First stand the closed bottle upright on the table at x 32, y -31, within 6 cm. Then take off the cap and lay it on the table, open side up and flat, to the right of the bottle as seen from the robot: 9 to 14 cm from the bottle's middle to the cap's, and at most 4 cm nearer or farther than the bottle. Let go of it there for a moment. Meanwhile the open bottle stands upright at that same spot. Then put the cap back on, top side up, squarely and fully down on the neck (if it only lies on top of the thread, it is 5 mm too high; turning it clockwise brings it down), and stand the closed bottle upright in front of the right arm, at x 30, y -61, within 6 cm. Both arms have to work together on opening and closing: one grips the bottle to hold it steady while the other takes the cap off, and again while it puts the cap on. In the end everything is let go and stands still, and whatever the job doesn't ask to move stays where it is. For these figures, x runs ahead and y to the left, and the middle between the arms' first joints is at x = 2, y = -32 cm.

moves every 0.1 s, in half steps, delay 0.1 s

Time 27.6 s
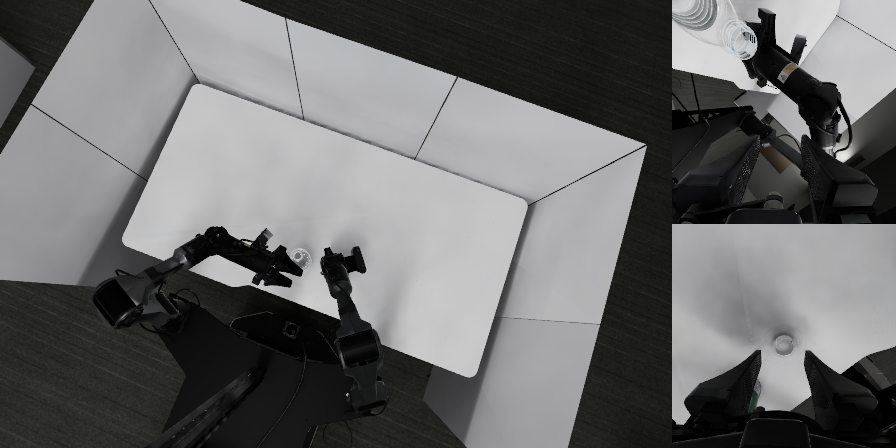C579 R501853278501600498531498405053 L476796270585537463552428546050

R503546501
R504558498
R502546495
R504530494
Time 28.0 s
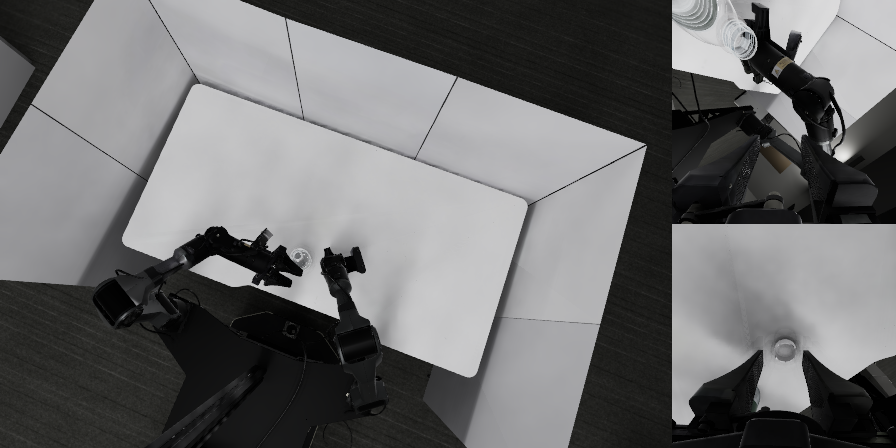C579 R501859278501600498531498405050 L476796270585537463552428546050

R505518496
R505516496
R504516494
R504516494
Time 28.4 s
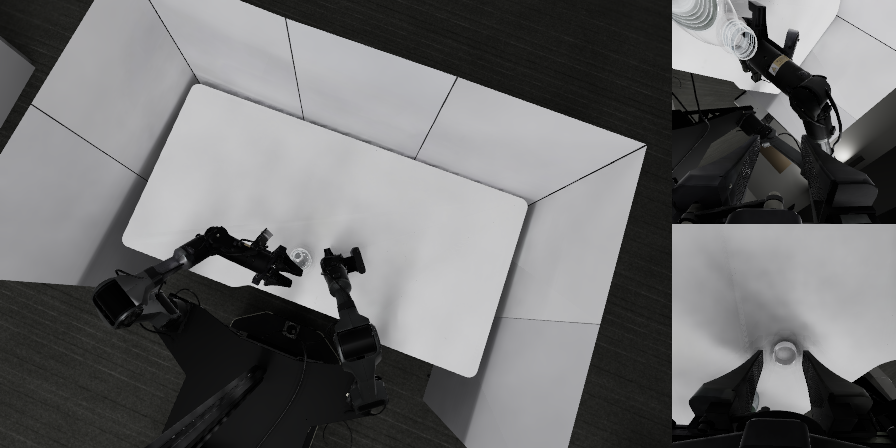C579 R501859278501600498531498405050 L476796270585537463552428546050

R505514496497500499470
R504508498497500499470
R502504499498500501484
R502502499498500501491
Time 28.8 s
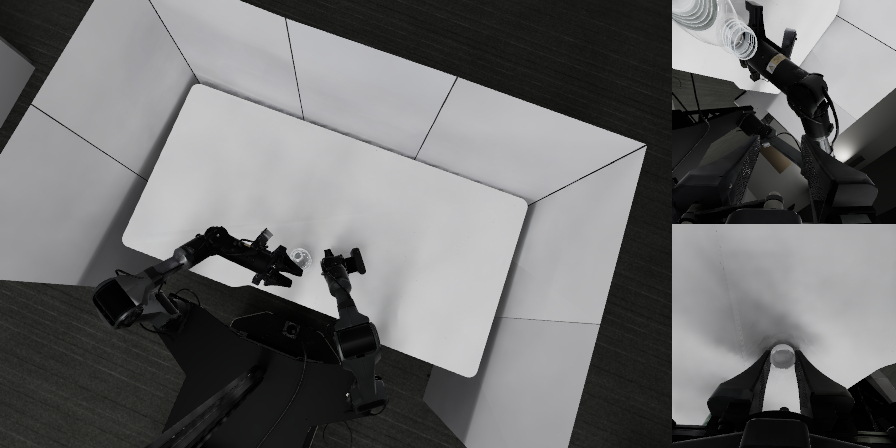C579 R501861278501600498531498405030 L476796270585537463552428546050

R500502500500500500491
R500502500500500500491
R500486500
R500470500
R501454502503500501490
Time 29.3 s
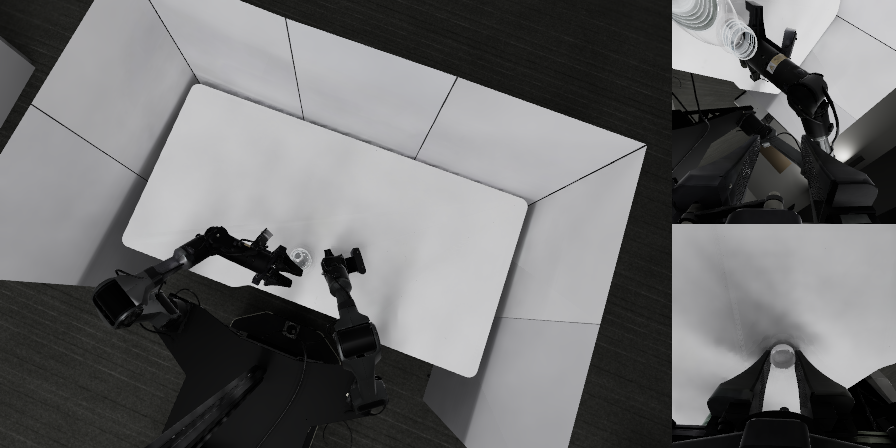C579 R501861278501600497531497405030 L476796270585537463552428546050

R502438505507498501490
R506436513521490502490
R508442518533484500490
R513440518551474501490
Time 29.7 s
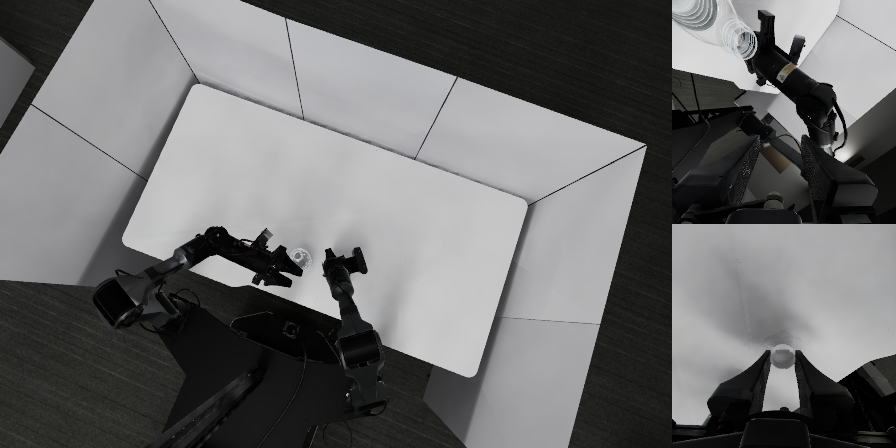C579 R502853278500600504534504406030 L476796270585537463552428546050

R512434525567464503490
R503420525578456502490
R494408525582452502490
R480400518585450503490
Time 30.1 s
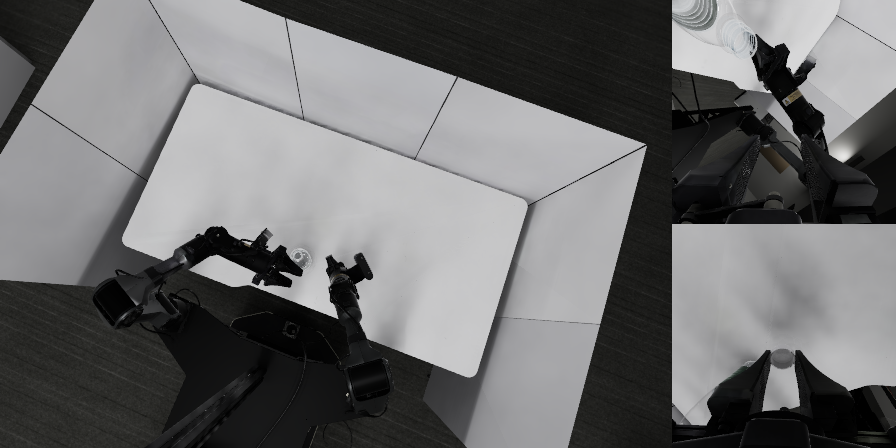C579 R504843280494592539552537423030 L476796270585537463552428546050

R469394514585448503490
R453386504584448506490
R446380496584446506490
R433376482583446508490
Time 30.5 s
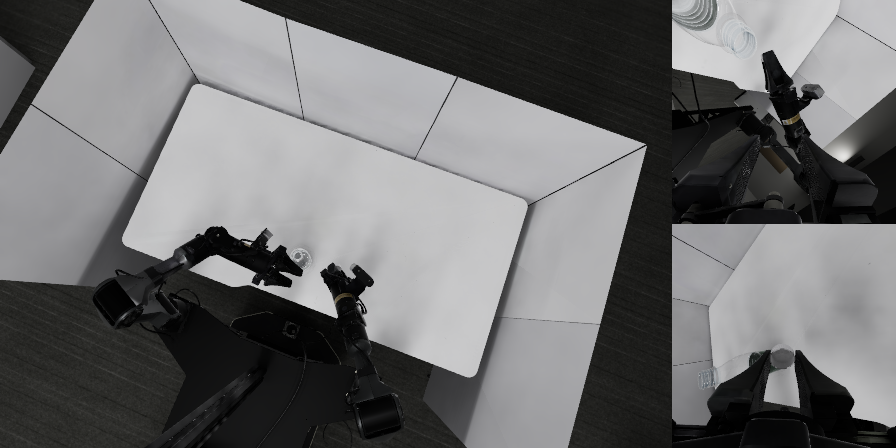C579 R499828280475566571567564463030 L476796270585537463552428546050

R425372470584446510490
R423368456582448511490
R422366445581448514490
R432378438572454513490
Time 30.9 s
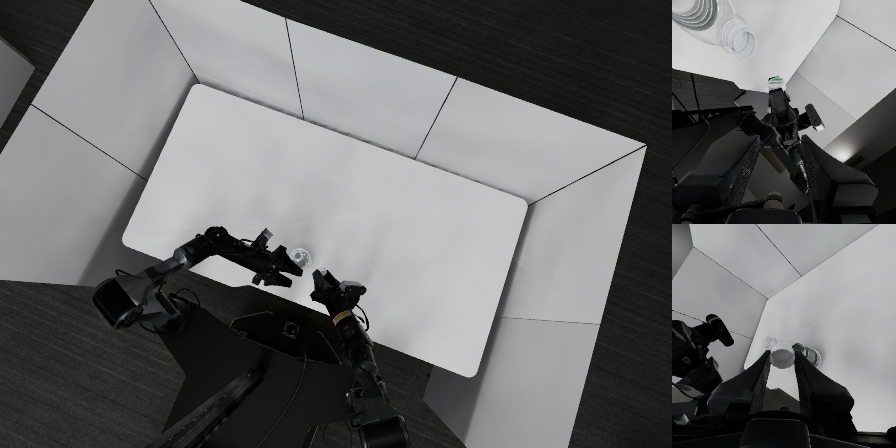C579 R488810274450531581566574512030 L476796270585537463552428546050

R442392436563460513490
R459418448546472510490
R471440460532480507490
R485462476520488504490
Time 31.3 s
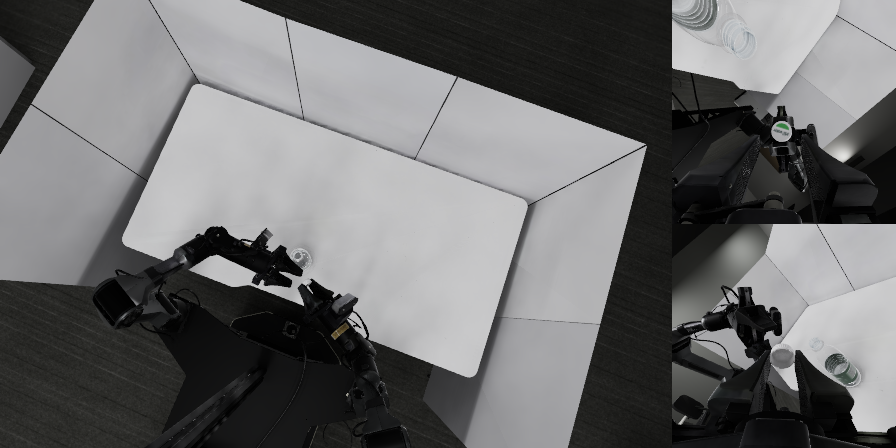C579 R481798266435507576557571542030 L476796270585537463552428546050

R491474484512492503490
R493480490510496502490
R494482492507496501490
R494482492507496501490
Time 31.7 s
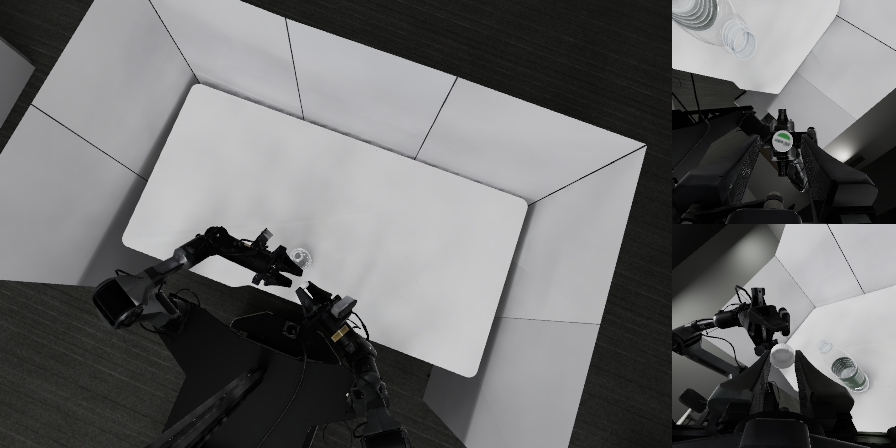C579 R480797265434505575556570545030 L476796270585537463552428546050

R494482492507496501490
R495486494505498502490
R496490495
R497494497
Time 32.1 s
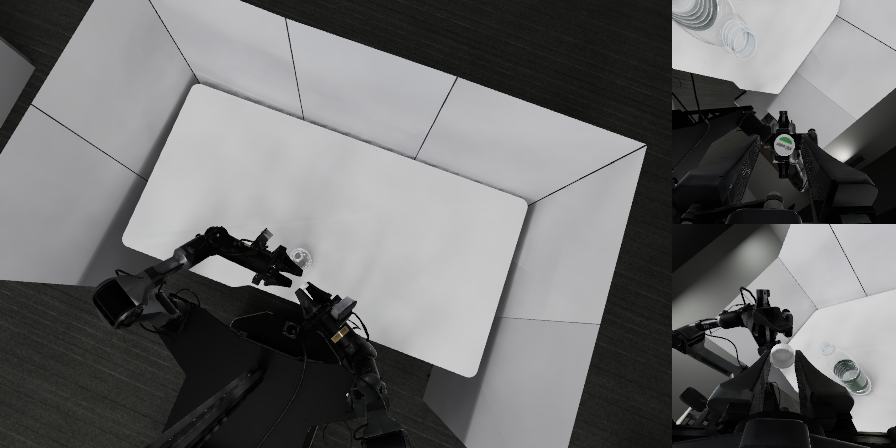C579 R480795265433503574555569547030 L476796270585537463552428546050

hold
hold
hold
hold
hold
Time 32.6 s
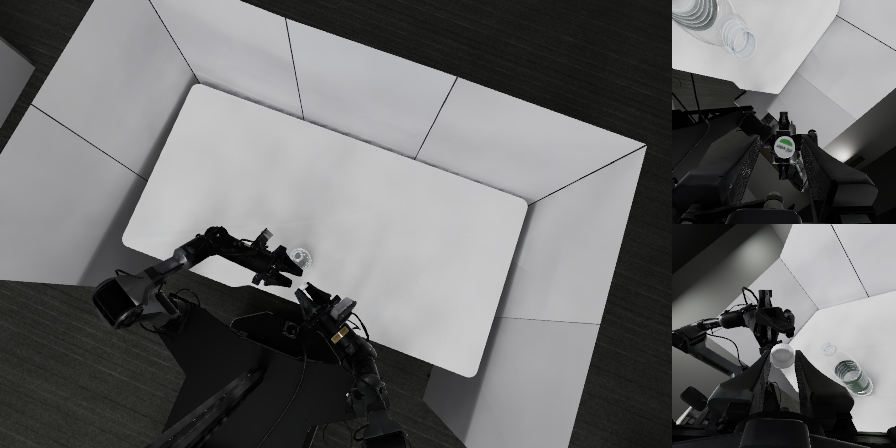C579 R479795265433502574555569548030 L476796270585537463552428546050

R489502514
R477506526
R469508538
R467508544
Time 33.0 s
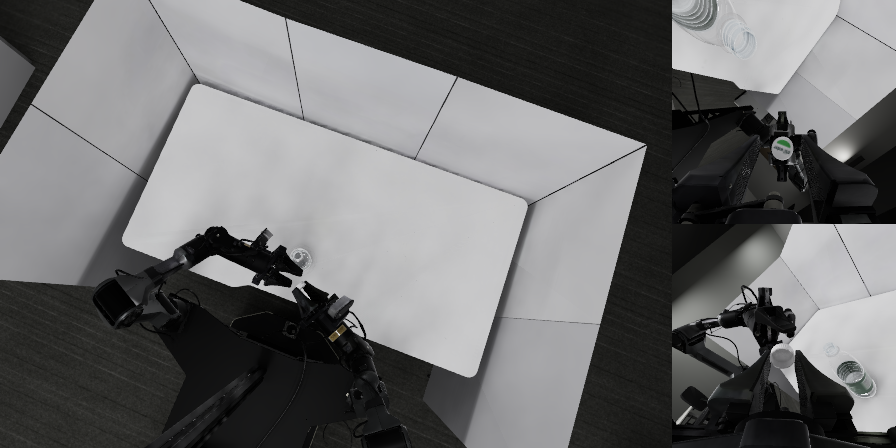C579 R476796267433502574555569548030 L476796270585537463552428546050

R477506532
R489502520
R496500511
R496500506
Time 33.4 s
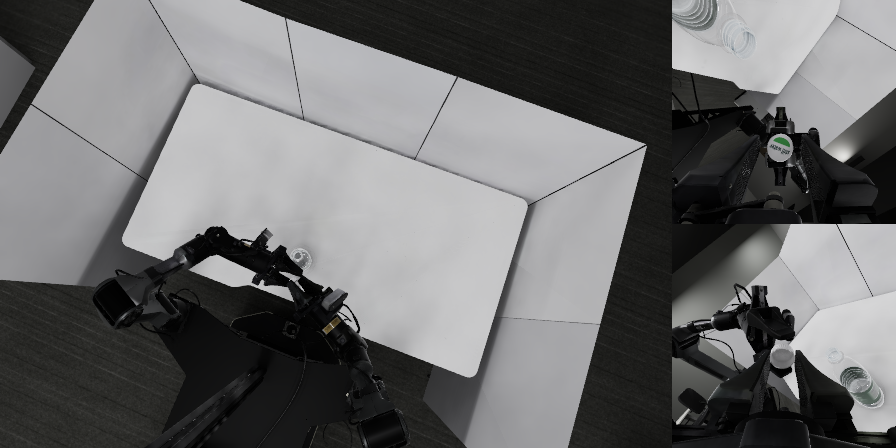C579 R474796270433502574555569548030 L476796270585537463552428546050

R496502506
R497502508
R498500505
hold
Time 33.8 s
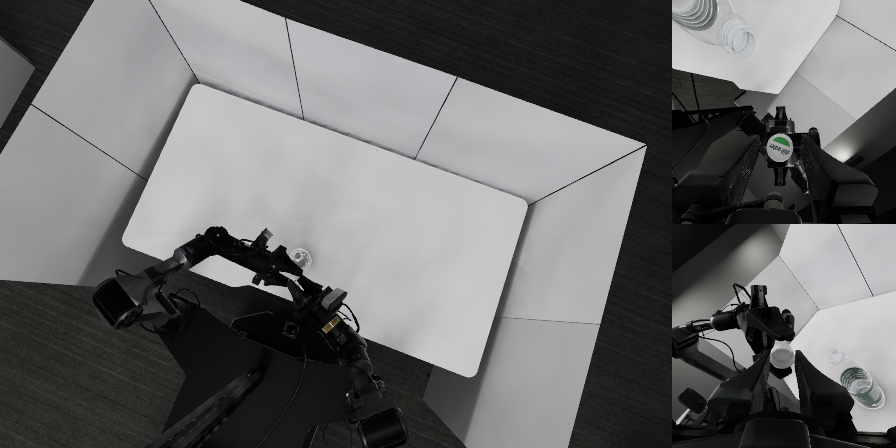C579 R474796271433502574555569548030 L476796270585537463552428546050

hold
hold
hold
L500500500500500500470
L500500500500500500470
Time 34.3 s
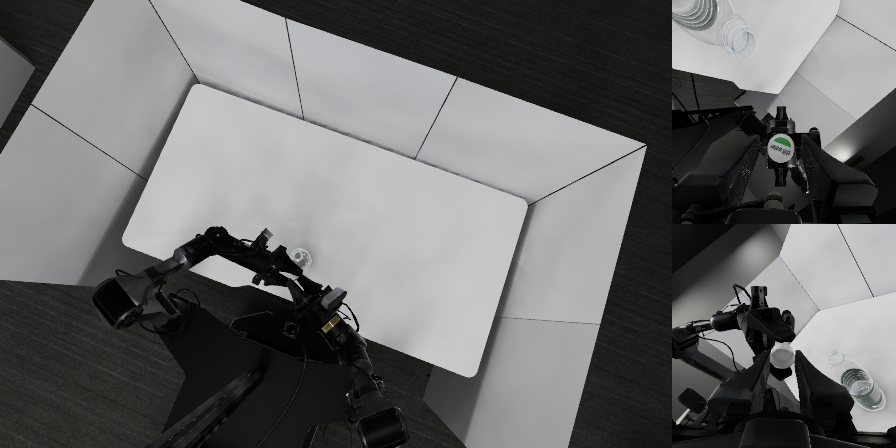C579 R474796271433502574555569548030 L476796270585537463552428546036

L500500500500500500484
L500500500500500500491
L500500500500500500491
L500500500500500500491
R500500500500500500521
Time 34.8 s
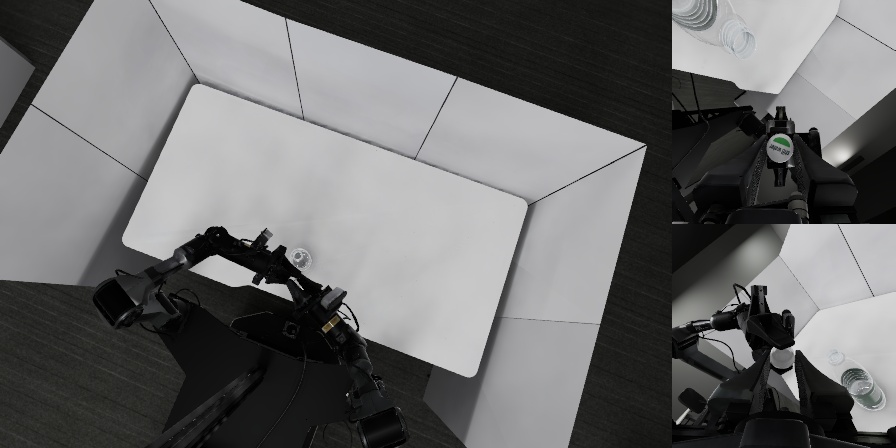C579 R474796271433502574555569548030 L476796270585537463552428546030

R500500500500500500521
R500502500500500500513
hold
hold
